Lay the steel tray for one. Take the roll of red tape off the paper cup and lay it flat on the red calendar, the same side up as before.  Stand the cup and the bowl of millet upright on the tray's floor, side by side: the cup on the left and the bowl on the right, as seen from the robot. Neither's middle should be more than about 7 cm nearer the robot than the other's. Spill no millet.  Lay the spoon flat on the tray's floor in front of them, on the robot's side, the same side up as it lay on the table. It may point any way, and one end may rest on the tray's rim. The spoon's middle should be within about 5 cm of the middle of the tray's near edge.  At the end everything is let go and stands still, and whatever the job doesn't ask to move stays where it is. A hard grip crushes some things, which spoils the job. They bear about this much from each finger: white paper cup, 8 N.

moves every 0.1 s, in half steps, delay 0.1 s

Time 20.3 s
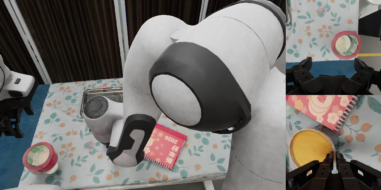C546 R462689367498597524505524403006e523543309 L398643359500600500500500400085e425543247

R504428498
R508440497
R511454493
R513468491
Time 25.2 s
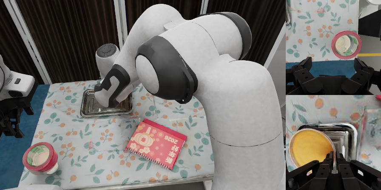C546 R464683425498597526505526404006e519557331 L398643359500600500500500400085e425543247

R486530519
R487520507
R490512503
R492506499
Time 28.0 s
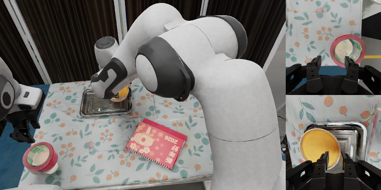C546 R464679432498597524506524403025e520558333 L401654357500600503501503400048e425542249

R674434428490500497500 L490540505
R687446419488500497500 L489524507
R688452413488500499500 L490516505
R682456412488500499500 L490512505
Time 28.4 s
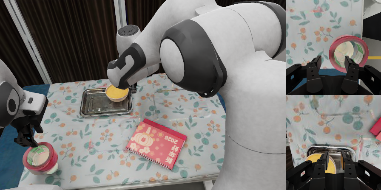C546 R487670427499598519506519402025e531549326 L401659357500600502501502400048e424541253

R678458412488500499500 L490510505
R676458414488502499500 L490510505
R675458416488502499500 L490512503
R677458418488502499500 L492510503
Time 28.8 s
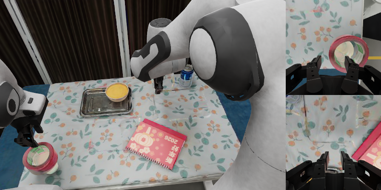C546 R510666420499599513506513401025e540542317 L401659357500600502501502400048e424541254

R675460420488502499500 L492508505
R673460422488502501500 L494502505
R669462421490502501500 L496498506
R658464427492502501540 L498496506
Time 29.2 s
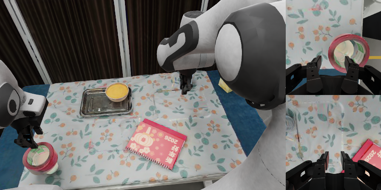C546 R540659411500600504506504400025e547538306 L400661357500600500501500400048e423540257

R646468430494502500540 L500496502
R621474438496502500540 L502496500
R601478444498500500540 L502498498
R572486452498500498532 L502498496
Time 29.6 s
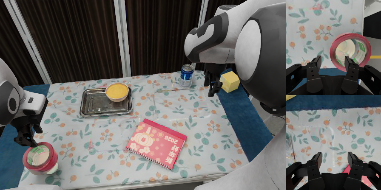C546 R562654405499600500506500400059e551537300 L399661358500600500501500400048e423539258

R552490458500500498520 L502498496
R527496466500500498508 L502498496
R514500471 L502498496
R506500472 L502498496
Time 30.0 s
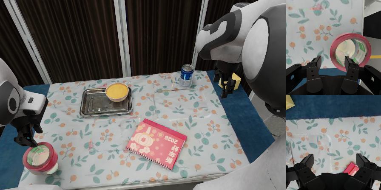C546 R570653403498600500506500400085e552536298 L399661358500600500500500400048e423539258

R506500472 L502498496
R506500472 L502498496
R506500474 L502498496
R506500476 L502498496
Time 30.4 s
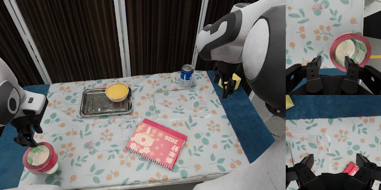C546 R570653402498600500506500400085e552536297 L400661358500600500500500400048e423539258

R505498482
R503498490
hold
R500500506
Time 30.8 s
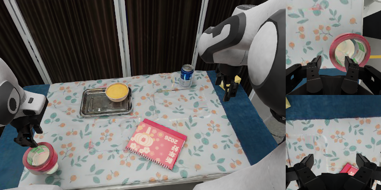C546 R571653398499600499506499400085e553536294 L400661358500600500500500400048e423539258

R499502510
R499504510
R501504508
R502506506
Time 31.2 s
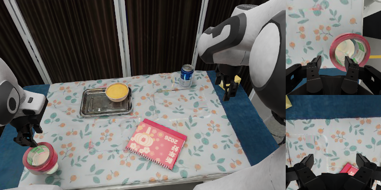C546 R570652398499600500507500400085e553536293 L400660358500600500500500400048e423539257

R502506504
R502506504
R502506504
R502504504
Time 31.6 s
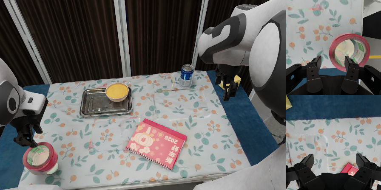C546 R571652399499600500506501400085e553536293 L400661358500600500500500400048e423539257

R502502504
R502500504
R502498504
R502496504
